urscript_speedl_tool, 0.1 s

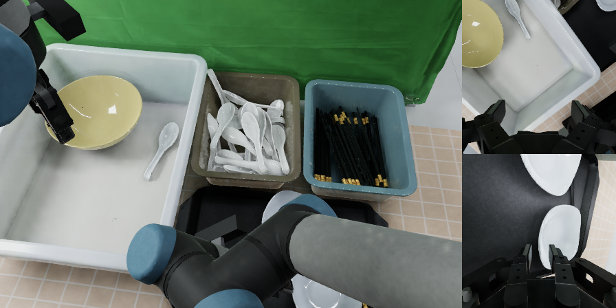R 82 723 218, 65 76 7, 75 -65 8, 24. L -254 440 370, 2 100 -1, 67 -1 -74, 85. Camera 792, 0 82 57, 100 0 0

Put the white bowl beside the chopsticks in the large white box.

speedl(in_tool([0.002, 0.001, 0.016, 0.00, 0.00, 0.00]), a=5) # right
rq_move(182) # right
speedl(in_tool([0.000, 0.000, 0.000, 0.00, 0.00, 0.00]), a=5) # left
rq_move(0) # left
